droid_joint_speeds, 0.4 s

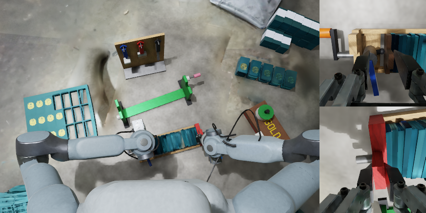R joints -15 35 -83 106 -80 6 -46, 271 -226 70, 26 3 -97, -17 98 -2, 15. L joints 26 -56 63 -110 -121 -10 -78, 241 54 132, 11 2 -99, 25 -97 1, 33. Camera 126 -12 1329, 23 -1 -97, -3 -100 0

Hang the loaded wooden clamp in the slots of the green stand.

[0.00, 0.00, 0.00, 0.00, 0.00, 0.00, 0.00, 1.00, -0.02, 0.14, 0.24, -0.08, 0.26, -0.14, 0.11, 0.66]
